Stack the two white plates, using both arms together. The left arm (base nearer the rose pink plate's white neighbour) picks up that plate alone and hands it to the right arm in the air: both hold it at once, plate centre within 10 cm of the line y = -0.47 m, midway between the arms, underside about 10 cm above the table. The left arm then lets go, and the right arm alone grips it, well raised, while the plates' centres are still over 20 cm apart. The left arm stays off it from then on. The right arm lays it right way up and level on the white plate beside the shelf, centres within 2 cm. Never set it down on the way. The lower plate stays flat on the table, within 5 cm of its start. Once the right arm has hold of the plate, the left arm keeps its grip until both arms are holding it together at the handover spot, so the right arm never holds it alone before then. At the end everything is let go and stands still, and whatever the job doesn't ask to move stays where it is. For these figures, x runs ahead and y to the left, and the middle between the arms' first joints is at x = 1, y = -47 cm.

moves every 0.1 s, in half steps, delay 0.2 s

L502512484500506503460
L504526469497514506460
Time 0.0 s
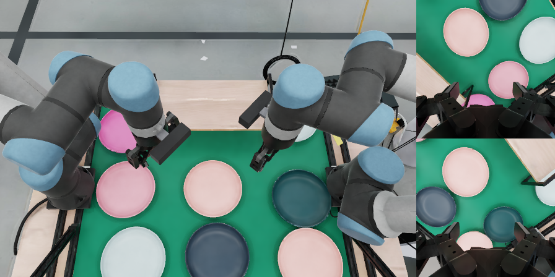C564 R539676324502600498566500575085 L470675325500600502434501425085

L506548442497526511460
L506568420495536515490
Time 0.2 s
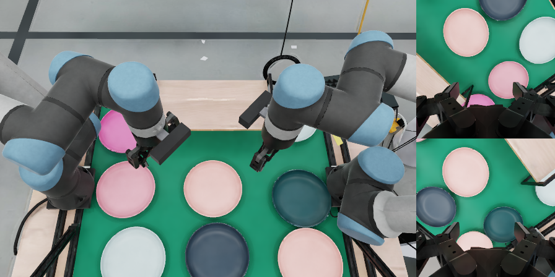C564 R539676324502600498566500575085 L470675325500600502434501425085

L510590394492546521463
L510606377492556524477
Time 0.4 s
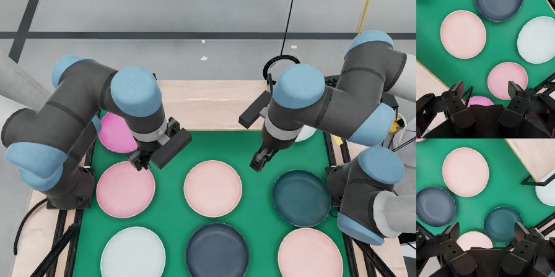C564 R539676324502600498566500575085 L470677322498600501431499428064

L511616363491560528489
L511624355491564528489
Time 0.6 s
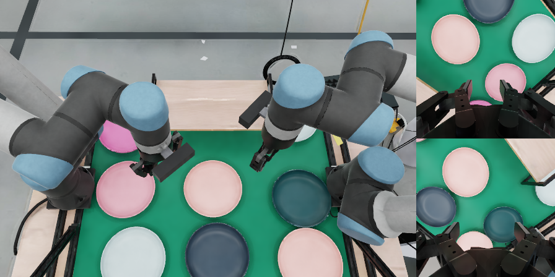C564 R539676324502600498566500575085 L471682316495600500425496435045

L511628352489566529500
L510630350489568529500
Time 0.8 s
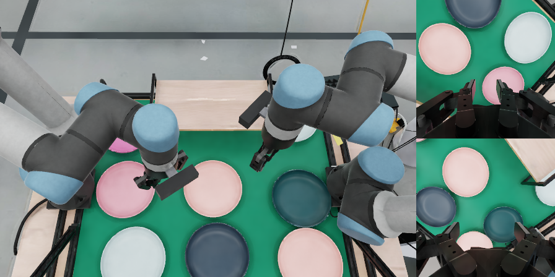C564 R539676324502600498566500575085 L472688308490599499417491444034

L510630350489568529500
L510630350489568529500
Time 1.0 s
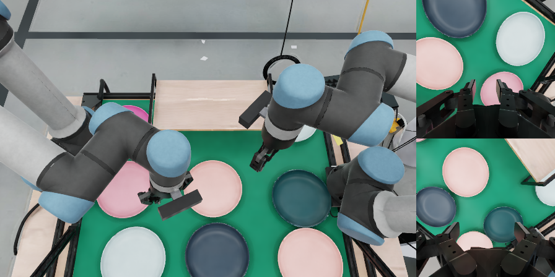C564 R539676324502600498566500575085 L473695299484599498411485456034

L508630352489568529500
L508630352489568529500
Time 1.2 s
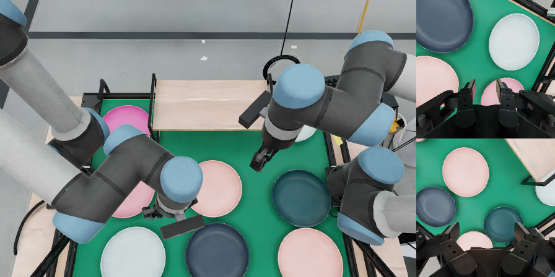C564 R539676324502600498566500575085 L474703290478597499407478470034

L502634363491566528500
L496638374491564528500
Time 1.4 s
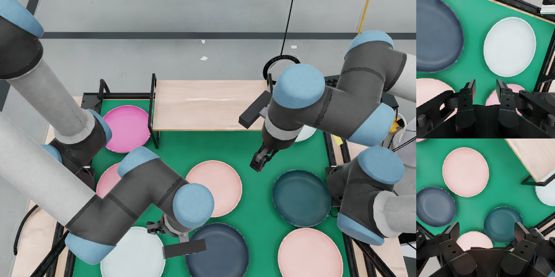C564 R539676324502600498566500575085 L475710281472596500405472484034

L487634402492550521500
L479630426495536515500
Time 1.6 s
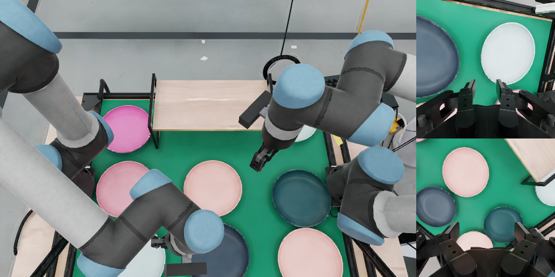C564 R539676324502600498566500575085 L475718273466594503406467498034

L474608453497522511500
L474590472498512507500
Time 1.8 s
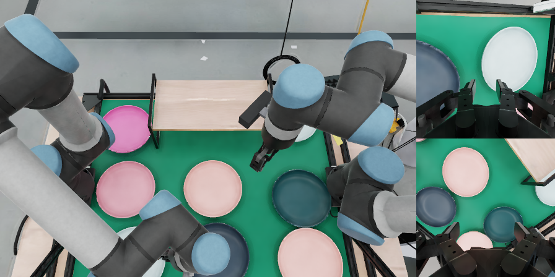C564 R539676324502600498566500575085 L475726266462593505408462509034

L478562488500506503500
L482542495
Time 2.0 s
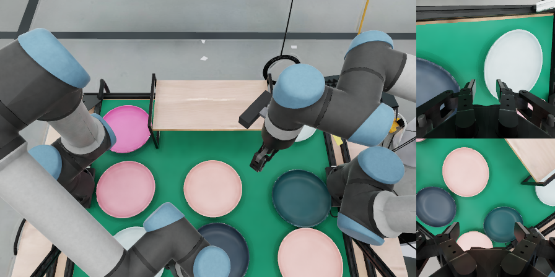C564 R539676324502600498566500575085 L474733262461592506409460514034

L489526500
L490516501
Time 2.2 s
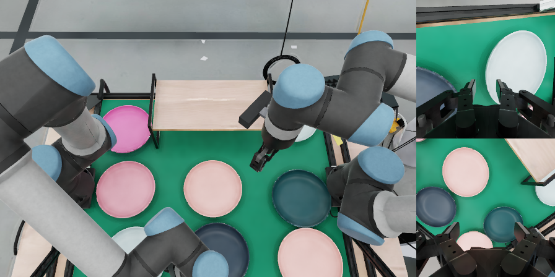C564 R539676324502600498566500575085 L472737261460592506410460516034

L491510503
L493508504
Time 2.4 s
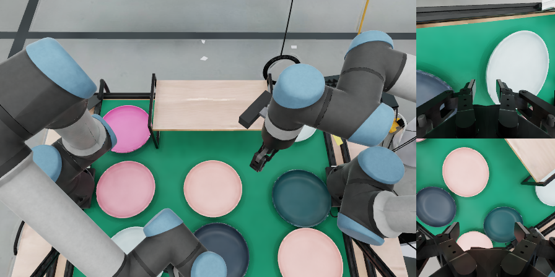C564 R539676324502600498566500575085 L472738261461592506410460516034

L494506503
L497504503
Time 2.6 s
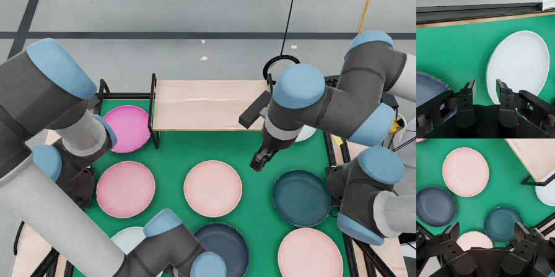C564 R539676324502600498566500575085 L472739261461592506410460516034

hold
hold
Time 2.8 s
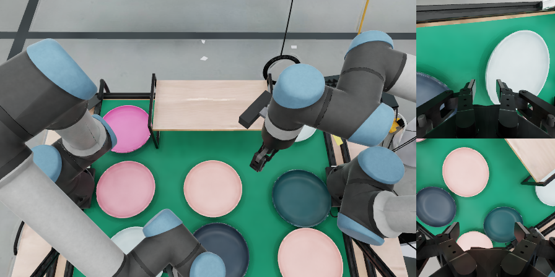C564 R539676324502600498566500575085 L471739261460592507410460516034

hold
hold
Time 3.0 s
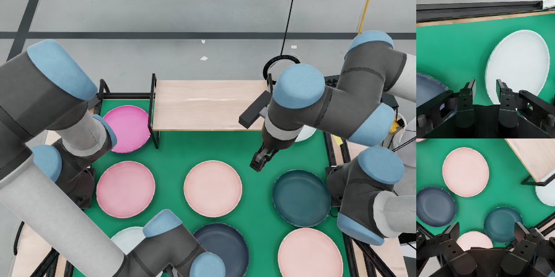C564 R539676324502600498566500575085 L471739261460591507410459516034

hold
L494512503
L489526503
L482540504
L477550505
L479548504
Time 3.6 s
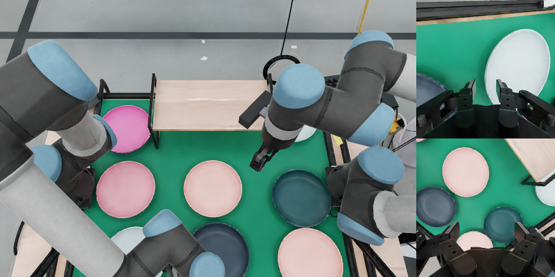C564 R539676324502600498566500575085 L471740261460591507410459516034

L479542504
L486530502
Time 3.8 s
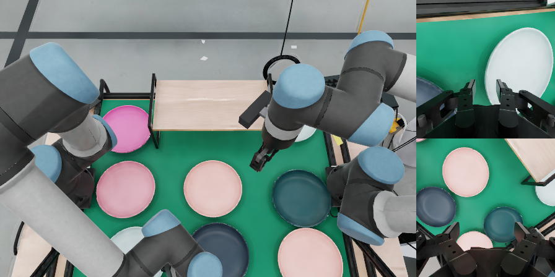C564 R539676324502600498566500575085 L469743262460591507410459516034

L490518501
L494510500
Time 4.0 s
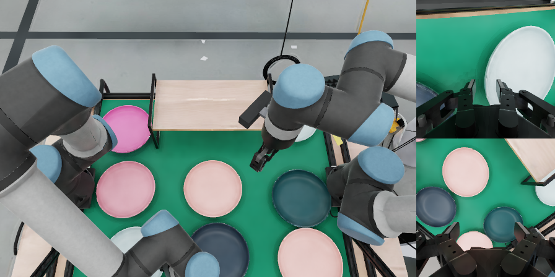C564 R539676324502600498566500575085 L468746262460591507410459516034

L496506498
hold
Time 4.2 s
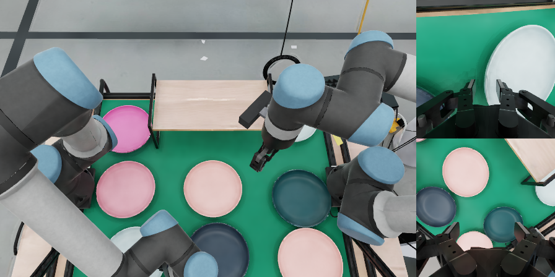C564 R539676324502600498566500575085 L467747262460591507410459516034

L499502499497500500466
L499502499497500500466
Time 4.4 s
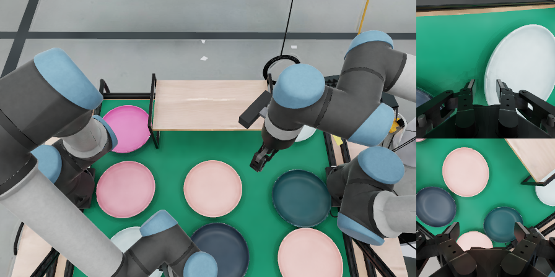C564 R539676324502600498566500575085 L467748262460591507410459516034

L499502499497500500466
hold
